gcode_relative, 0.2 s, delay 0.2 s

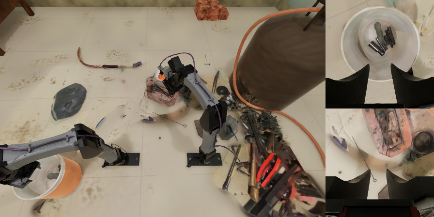R 364 -51 200, 32 31 -90, 69 -73 0, 35. L -112 552 266, 14 42 -90, 96 -29 1, 47. Camera -193 19 944, 51 -1 -86, 0 -100 2

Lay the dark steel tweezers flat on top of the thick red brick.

T1 G91 G1 X0.1 Y-0.2 Z-0.9 A0.0 B-0.2 C-0.3 S34.5
T2 G91 G1 X0.0 Y0.0 Z0.0 A0.0 B0.0 C0.0 S47.2
